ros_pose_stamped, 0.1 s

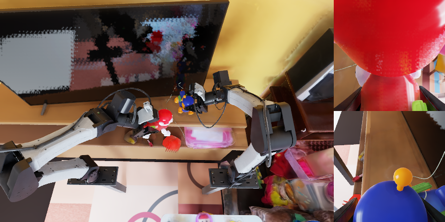R 311 -103 275, 6 86 -51, 100 -7 0, 58. L 180 40 315, 13 -76 -63, -98 -18 1, 54. Camera -128 -8 1015, 47 0 -88, 2 -100 1
right_pose: {position: {x: 0.3110, y: -0.1032, z: 0.2746}, orientation: {x: -0.635, y: -0.594, z: -0.361, w: 0.337}}
right_gripper: {position: 0.0577}
left_pose: {position: {x: 0.1799, y: 0.0400, z: 0.3152}, orientation: {x: 0.695, y: -0.577, z: 0.325, w: 0.279}}
left_gripper: {position: 0.0540}

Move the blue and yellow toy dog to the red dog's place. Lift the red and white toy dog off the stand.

right_pose: {position: {x: 0.3062, y: -0.1004, z: 0.2585}, orientation: {x: -0.633, y: -0.597, z: -0.347, w: 0.350}}
right_gripper: {position: 0.0508}
left_pose: {position: {x: 0.1797, y: 0.0399, z: 0.3150}, orientation: {x: 0.696, y: -0.577, z: 0.325, w: 0.279}}
left_gripper: {position: 0.0475}
